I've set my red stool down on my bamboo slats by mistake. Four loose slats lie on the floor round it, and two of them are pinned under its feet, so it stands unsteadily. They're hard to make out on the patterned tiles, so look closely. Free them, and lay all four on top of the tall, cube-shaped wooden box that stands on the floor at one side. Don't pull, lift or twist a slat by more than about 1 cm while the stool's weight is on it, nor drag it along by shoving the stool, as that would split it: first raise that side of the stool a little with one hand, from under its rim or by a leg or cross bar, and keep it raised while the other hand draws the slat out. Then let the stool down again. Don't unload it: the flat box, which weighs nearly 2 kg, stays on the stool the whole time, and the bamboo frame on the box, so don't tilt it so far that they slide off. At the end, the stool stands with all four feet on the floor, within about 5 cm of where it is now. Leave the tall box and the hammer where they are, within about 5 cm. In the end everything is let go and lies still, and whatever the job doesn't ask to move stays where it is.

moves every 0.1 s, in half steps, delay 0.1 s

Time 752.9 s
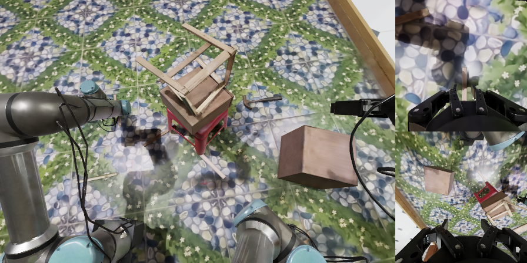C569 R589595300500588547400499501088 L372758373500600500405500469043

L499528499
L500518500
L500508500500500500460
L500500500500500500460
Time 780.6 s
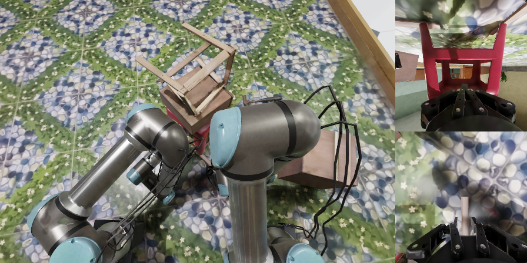C569 R524754291500600500427500431041 L478715334564507577423500564001

L533480541
L524476530
L518474522
R499514499 L515476516
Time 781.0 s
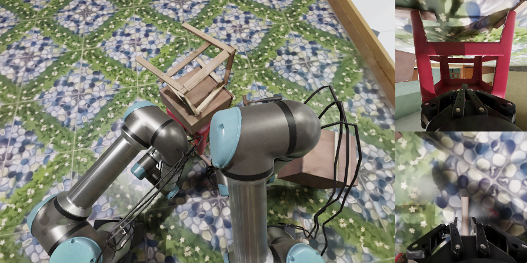C569 R524754291500600500427500431041 L482713339564507577423500564001

R497528494 L513478515
R495542493 L512478514
R495552493 L512478514
R496548496 L512476514
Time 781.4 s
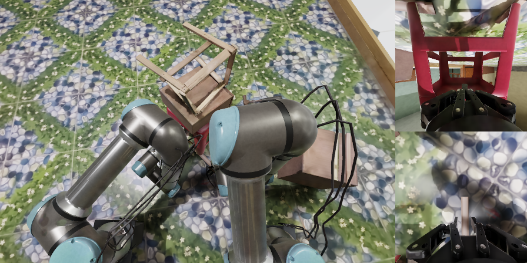C569 R524756291500600500427500431041 L484711341564507577423500564001

R497542497 L512476514
R499528499 L512478514
R499518499 L512478514
R499510499500498500460 L510482509
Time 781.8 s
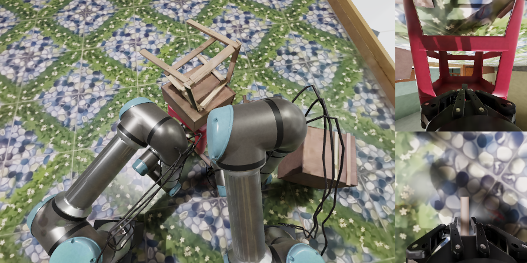C569 R523761291500600500427500431041 L485709343564507577423500564001

R500502497500498500460 L507488507
R500502497500498500460 L504490504
L501494501
R500500497500500500473 L501494501
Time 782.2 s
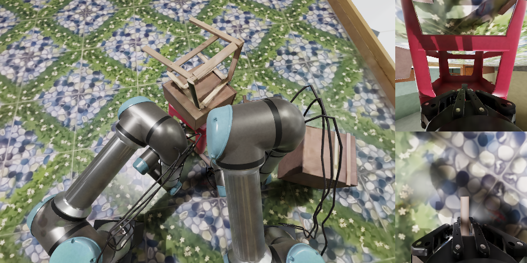C569 R523762291500600500428500431024 L486707344564507577423500564001

R500500497499500499479 L501494501
R500500497499500499479 L500496500
R500500497499500499479 L500496500
hold
hold
